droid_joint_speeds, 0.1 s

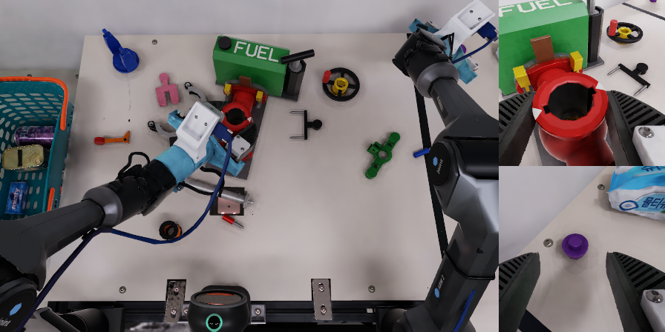R joints -2 134 -100 -66 44 96, 563 -455 53, 46 -65 -60, -81 -59 1, 59. L joints -32 104 -41 15 -33 -8, 388 16 82, 69 -57 -43, -64 -77 -1, 60. Camera 106 -15 709, 28 1 -96, 0 -100 -1

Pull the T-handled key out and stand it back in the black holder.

[0.00, 0.00, 0.00, 0.00, 0.00, 0.00, 0.38, -0.18, 0.04, -0.05, -0.56, 0.03, 0.35, 0.80]
